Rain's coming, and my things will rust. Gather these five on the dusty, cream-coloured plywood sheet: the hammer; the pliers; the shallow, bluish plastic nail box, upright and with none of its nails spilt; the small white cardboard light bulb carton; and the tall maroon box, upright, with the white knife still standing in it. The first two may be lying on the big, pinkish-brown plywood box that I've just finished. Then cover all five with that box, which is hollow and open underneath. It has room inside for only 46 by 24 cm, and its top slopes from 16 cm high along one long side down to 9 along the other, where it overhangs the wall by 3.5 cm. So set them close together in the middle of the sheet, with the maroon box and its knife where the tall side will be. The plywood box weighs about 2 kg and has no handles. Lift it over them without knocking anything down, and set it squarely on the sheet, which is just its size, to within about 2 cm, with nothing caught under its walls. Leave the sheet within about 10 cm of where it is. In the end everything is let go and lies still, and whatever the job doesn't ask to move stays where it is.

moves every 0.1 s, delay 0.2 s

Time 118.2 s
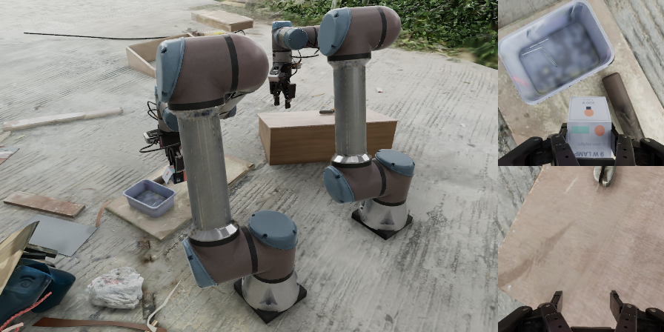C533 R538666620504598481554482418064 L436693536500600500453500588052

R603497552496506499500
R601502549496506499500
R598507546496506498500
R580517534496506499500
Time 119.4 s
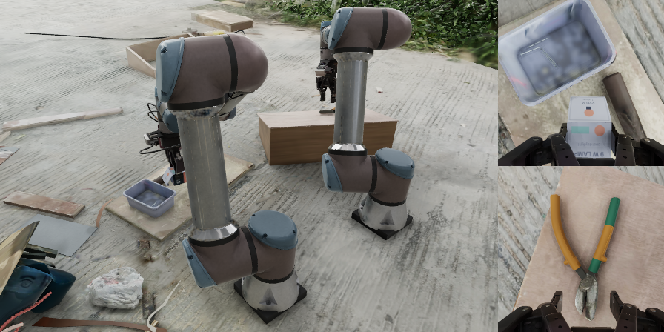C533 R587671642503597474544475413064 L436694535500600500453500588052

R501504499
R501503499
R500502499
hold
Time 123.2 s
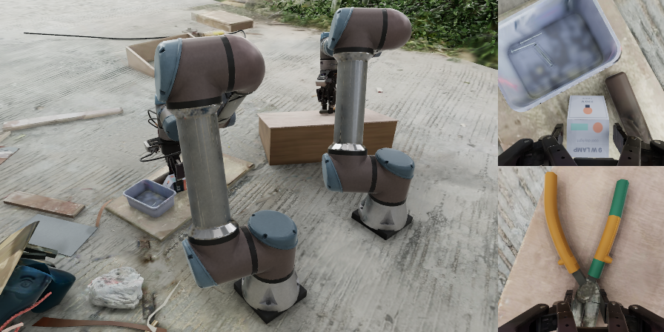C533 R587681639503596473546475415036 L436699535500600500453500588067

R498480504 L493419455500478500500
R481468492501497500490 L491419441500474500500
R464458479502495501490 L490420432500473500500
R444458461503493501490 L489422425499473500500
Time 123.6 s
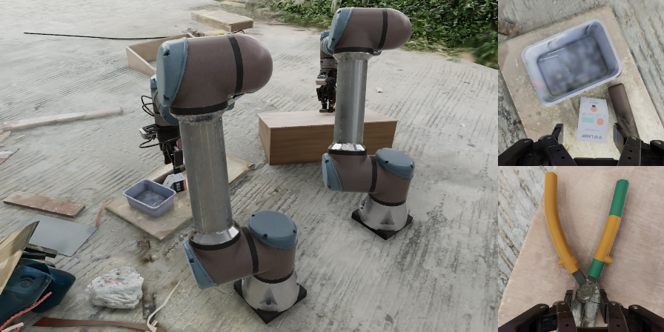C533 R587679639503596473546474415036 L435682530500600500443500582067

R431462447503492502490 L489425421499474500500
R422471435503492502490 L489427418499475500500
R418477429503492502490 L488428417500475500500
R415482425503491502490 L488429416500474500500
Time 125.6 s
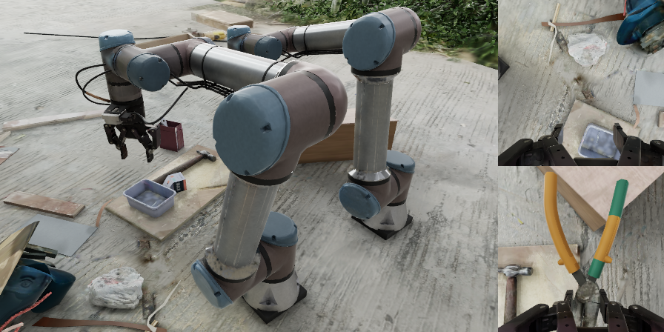C533 R493657559504600491582492443036 L426638471500600501402500521067

R414508422505486503490
R419526426505486502490
R423541430505486502490
R435563440504488502490
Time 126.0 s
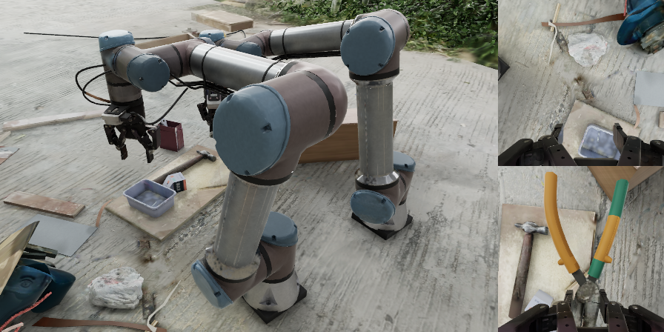C533 R472657541502600495588496453036 L426638471500600500402500521067

R445579450504489502490
R461589463503492502490
R474594474502495501490
R485584483
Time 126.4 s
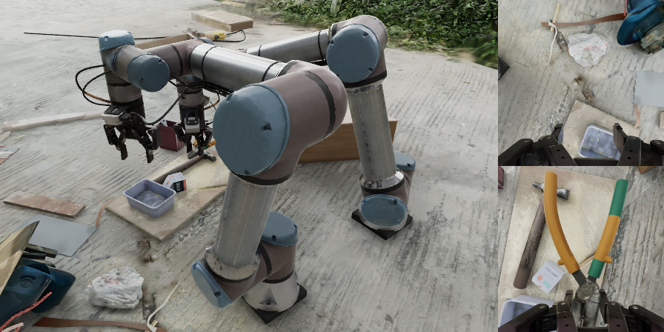C533 R455669526501600499593499463036 L426638471500600500402500521067

R493572490
R497554494
R500540497
R501526498
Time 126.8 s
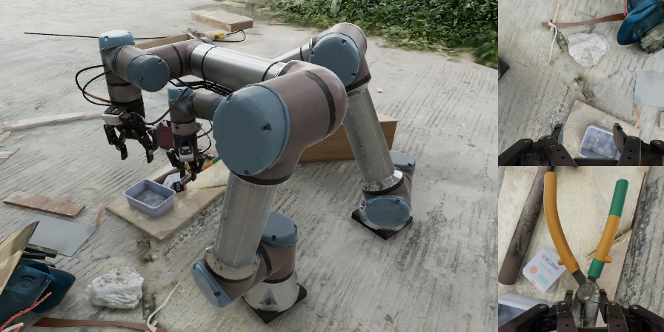C533 R450690522500600500594500465036 L426638471500600500402500521067

R501516499
R501509499
R501505499
R501503499
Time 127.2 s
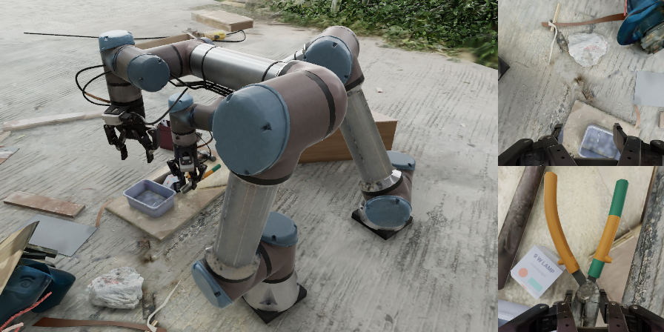C533 R450697521500600500594500466036 L426638471500600500402500521067

R501502499
R501502499
hold
hold
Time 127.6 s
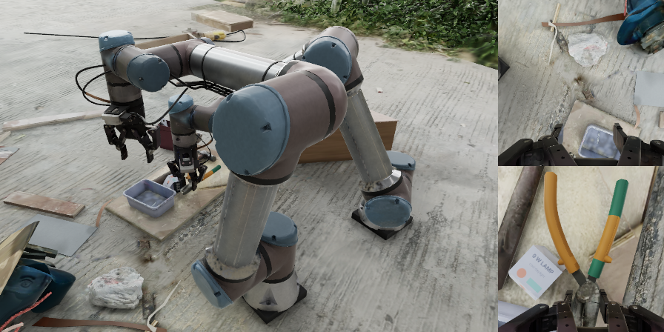C533 R450697521500600500594500466036 L426638471500600500402500521067

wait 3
R500503499
R501506499
R501510498
R501512498
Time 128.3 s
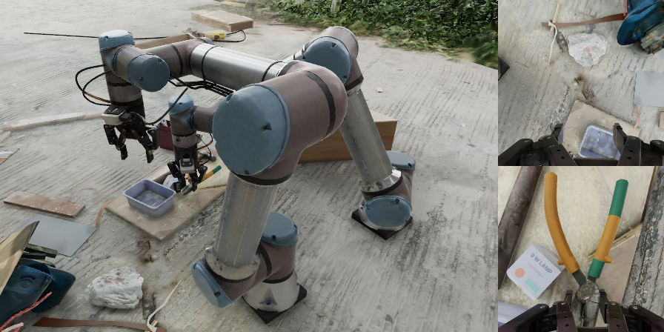C533 R450698521500600500594500466036 L426638471500600500402500521067

R501514499
R500514499
R500514500
R500513500
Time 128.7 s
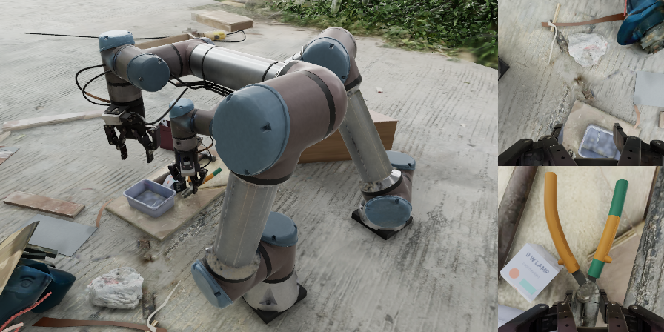C533 R450701521500600500594500466036 L426638471500600500402500521067

R500512500
R500511500
R500508500
R500505500
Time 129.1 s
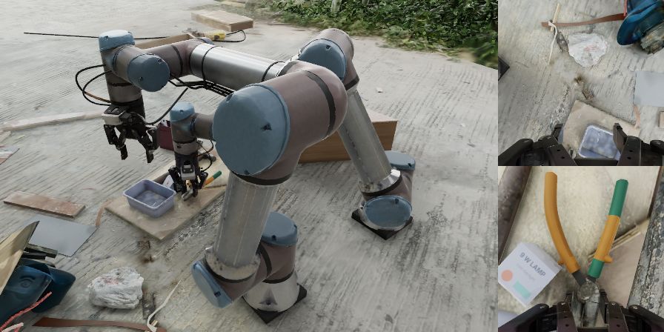C533 R450704521500600500594500466036 L426638471500600500402500521067

R500502500
hold
hold
hold
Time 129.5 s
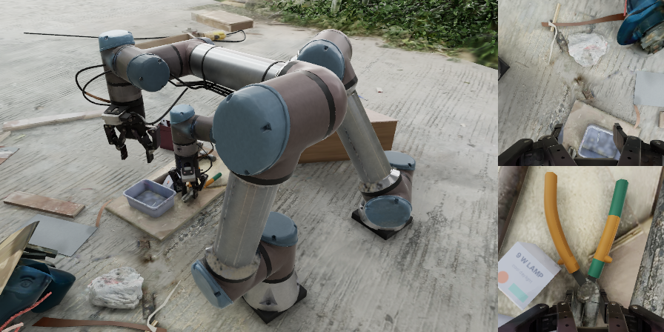C533 R450705521500600500594500466036 L426638471500600500402500521067

R500500500500500500516 L499503512500501500512
R500500500500500500516 L499505523500503500512
R500500500500500500516 L499505522500503500512
R500499500500500500516 L499504518499503500512
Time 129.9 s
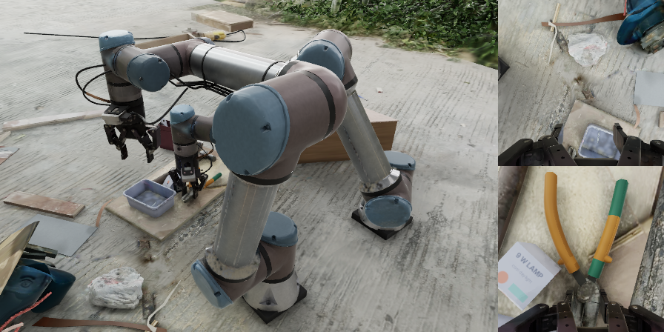C533 R450706521500600500594500466036 L426638472500600500402500522067

R500488500500500500516 L499502511
R500477500 L499501506
R502452501 L500501503
R502428502
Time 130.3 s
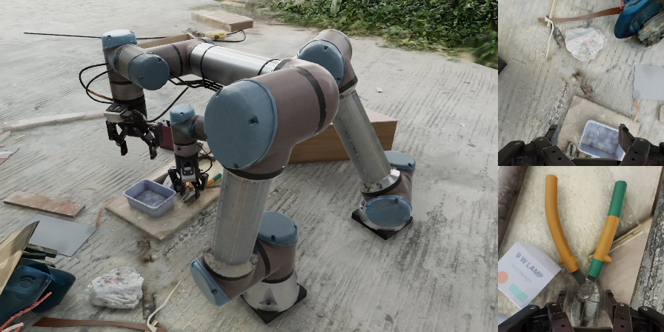C533 R450705521500600500594500466052 L426639476500600500403500524079

R512412507499502501500
R522402512499503502500
R540405521498506503500
R556411528497508504500
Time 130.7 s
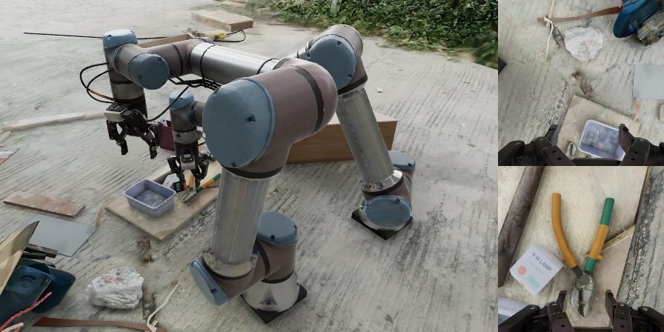C533 R452691521501600500594499465052 L426639477500600500403500524079

R572428535497511505500
R585443540496512505500
R593461544496513505500 L498504525501505500500
R598474546496513505500 L497509550501511500500
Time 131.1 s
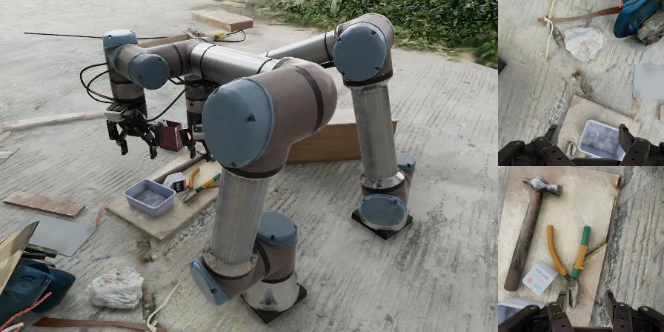C533 R463670527498600498591501459052 L426640477500600500403500524079

R601485547496513505500 L496514577501519500500
R602492548496514506500 L496518595501526500500
R603496548496514506500 L496520605500533500500
R603498548495515506500 L496522610500538500500
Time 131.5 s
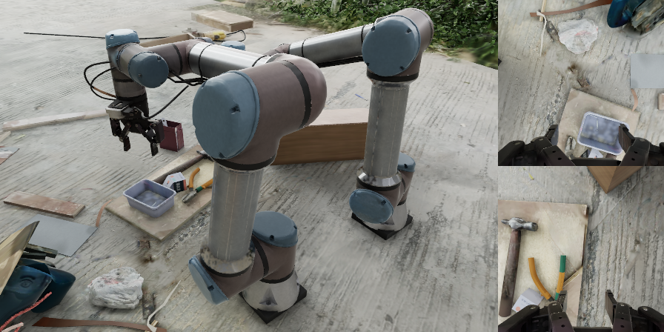C533 R486662539493600495586504450052 L425641486500600500405500532079

R603499547495516507500 L496522612500542500500
R602500547495516507500 L496523613500545501500
R602500547495517507500 L496523614500548501500
R602500547495517507500 L496523614500550500500
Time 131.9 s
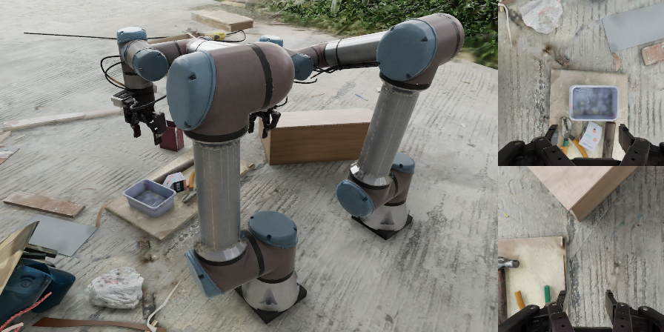C533 R511661551487599492579506439052 L424646512501600500419501559079

R602500548495517507500 L496523614500552500500
R603500548495517507500 L496523614500552500500
R603500548495517507500 L496523614501552500500
R603500548495517507500 L496523614501551500500
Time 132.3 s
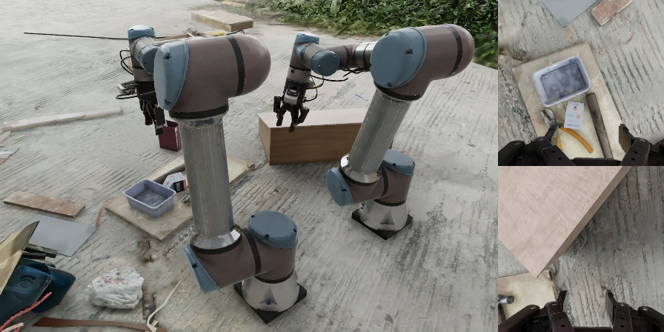C533 R536661563481598490569507428052 L423651539500600500449500586079

R603499548495518507500 L496524613500546500500
R603499548495518507500 L496525613500541500500
R603499548495518507500 L497527613500537500500
R603498549495517507500 L497529612500535500500
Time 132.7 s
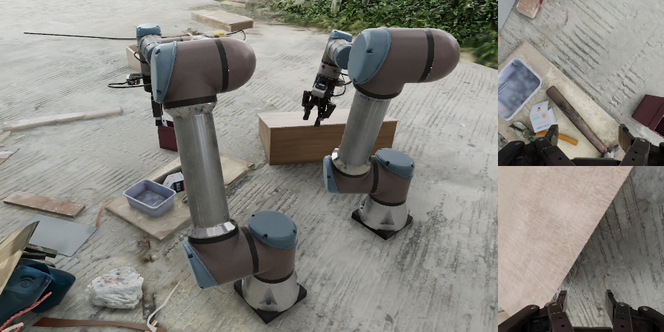C533 R561662575474596489558507419052 L421657567500600500489500599079

R604499549495517507500 L497533607500535500500
R604499550495516507500 L497537602500535500500
R604499550495516507500 L498541581500531500500
R604499550496516507500 L499543560500526500500
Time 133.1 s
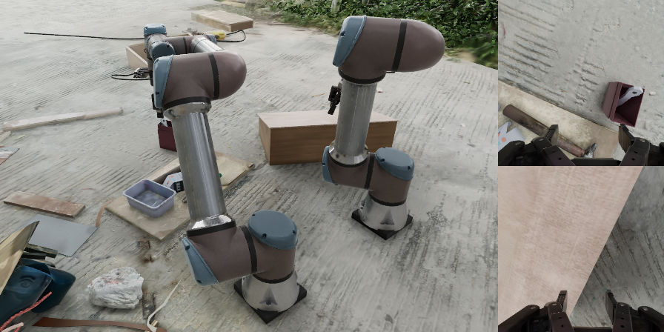C533 R585662587467594489545506411052 L420663594500600500519500598079

R604499550496515506500 L500539537500518500500
R605499550496514506500 L500533521500511500500
R605501550496513506500 L500523511500506500500
R604504550497513505500 L500514506500503500500
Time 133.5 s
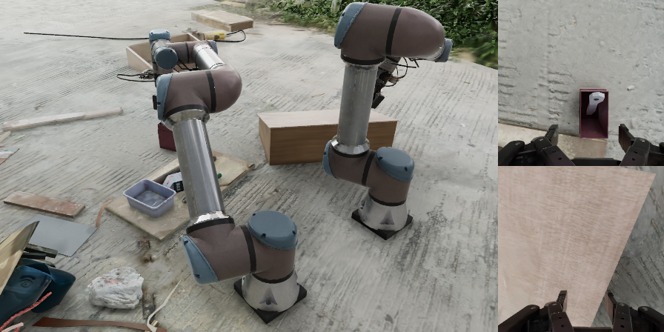C533 R610661599460591490533504406052 L420673610500600500541500591079

R602513551497513505500 L500508503
R599521552496513505500 L501504502
R579541547496513505500 L501502501
R558558541496512505500 L501502501
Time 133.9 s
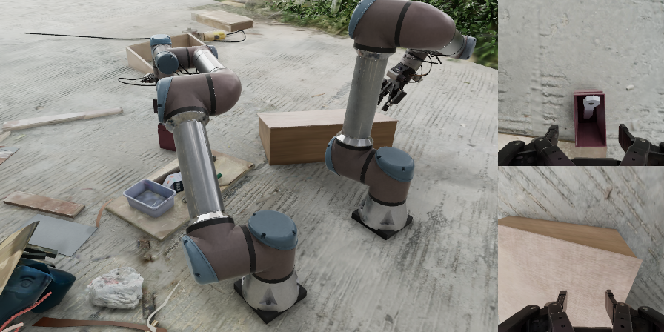C533 R635663612455589492522503402052 L420677612500600500544500590079

R530562528497509504500
R509560517499506502500
R497547509500504501500
R491536503
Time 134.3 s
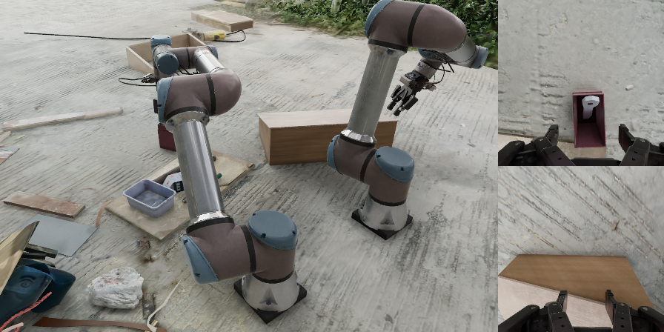C533 R650674622451587494512500401052 L420677612500600500544500590079

R492523501
R494514500
R497507500
R498504500
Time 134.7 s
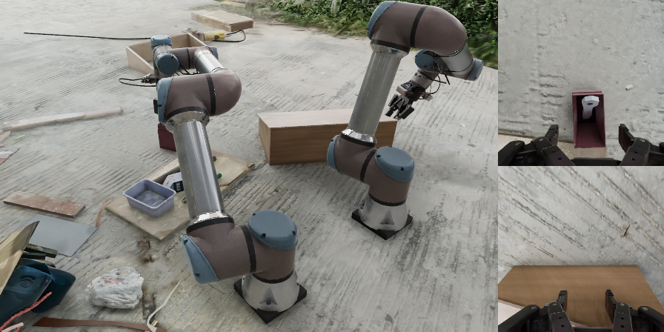C533 R649684623451587495510500400052 L420677612500600500544500590079

R499502500
hold
hold
hold
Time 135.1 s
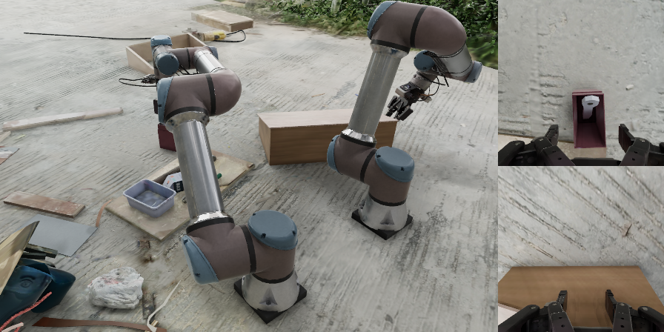C533 R649685623451587495510500400052 L420678612500600500544500590079

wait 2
L499502501
L499506502500498500500
L499509503500497500500
L499511503500496500500
L499512503500496500500
L500513502500496500500
L500514502500497500500
L500515501
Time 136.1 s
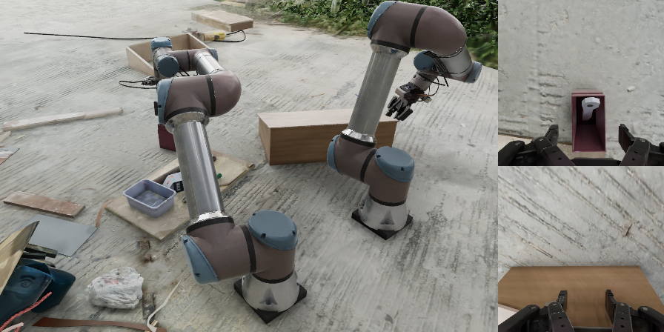C533 R648685623450587495510500400052 L420680613500600500542500591079

L500515501
L500515501
L500515500
L500515500
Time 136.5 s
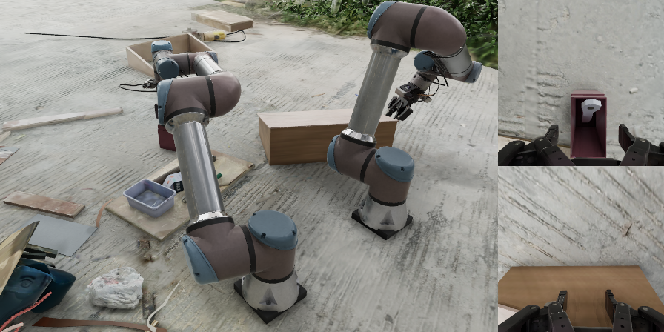C533 R648685623450587495510500400052 L420683613500600500540500592079

L500514500
L500513500
L500512500
L500510500
